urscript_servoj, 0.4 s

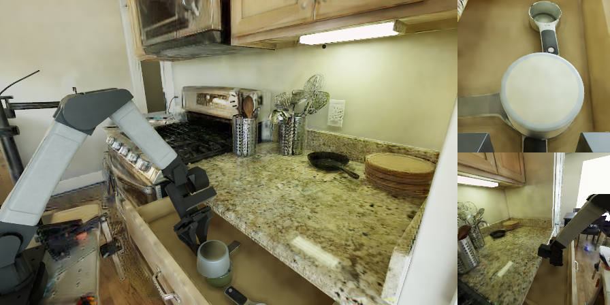R joints 11 127 69 -27 45 82, 381 -18 -100, 19 -69 -70, -96 -28 2, 23. Camera 222 -498 361, 45 83 -33, 87 -48 -3
servoj([0.1915, 2.2217, 1.2047, -0.4786, 0.7857, 1.4382])
rq_move(177)

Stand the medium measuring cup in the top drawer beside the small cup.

servoj([0.2011, 2.1846, 1.1435, -0.3745, 0.7774, 1.3227])
rq_move(255)
